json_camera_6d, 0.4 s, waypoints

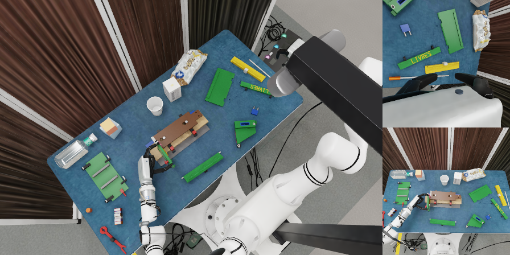R 365 -271 1074, -49 14 86, -67 -69 -27, 29, tips -10 74 129, -9 126 135, -15 88 81, -33 87 76, -52 92 73. L -117 116 1100, 78 -51 37, -61 -75 25, 94, tips -8 45 138, -9 154 146, 6 89 89, 23 90 84, 42 97 82. Camera 1201, 0 -33 -94
{"right": {"position": [0.365, -0.271, 1.074], "rotation": [-0.558, 0.709, -0.431, -0.668, -0.692, -0.273], "gripper": 0.029, "thumb": [-0.010, 0.074, 0.129], "index": [-0.009, 0.126, 0.135], "middle": [-0.015, 0.088, 0.081], "ring": [-0.033, 0.087, 0.076], "little": [-0.052, 0.092, 0.073]}, "left": {"position": [-0.117, 0.116, 1.100], "rotation": [-0.150, 0.414, 0.898, -0.610, -0.753, 0.245], "gripper": 0.094, "thumb": [-0.008, 0.045, 0.138], "index": [-0.009, 0.154, 0.146], "middle": [0.006, 0.089, 0.089], "ring": [0.023, 0.090, 0.084], "little": [0.042, 0.097, 0.082]}}

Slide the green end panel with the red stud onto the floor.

{"right": {"position": [0.365, -0.270, 1.074], "rotation": [-0.557, 0.709, -0.432, -0.668, -0.692, -0.273], "gripper": 0.032, "thumb": [-0.010, 0.075, 0.129], "index": [-0.008, 0.125, 0.135], "middle": [-0.015, 0.088, 0.081], "ring": [-0.033, 0.087, 0.076], "little": [-0.052, 0.092, 0.073]}, "left": {"position": [-0.122, 0.110, 1.103], "rotation": [-0.151, 0.414, 0.898, -0.606, -0.756, 0.247], "gripper": 0.048, "thumb": [-0.008, 0.044, 0.138], "index": [-0.009, 0.154, 0.147], "middle": [0.006, 0.089, 0.089], "ring": [0.023, 0.090, 0.084], "little": [0.042, 0.097, 0.082]}}
